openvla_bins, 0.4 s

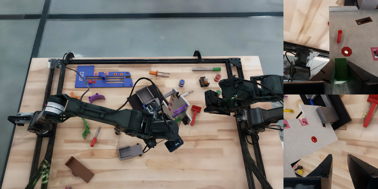R 256 61 877, -57 34 75, 82 27 50, 19. L 120 111 894, 61 -2 79, -51 -77 37, 12. Camera 1041, -1 -43 -90

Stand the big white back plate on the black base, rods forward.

128 128 128 128 128 128 62 128 131 134 128 128 128 0
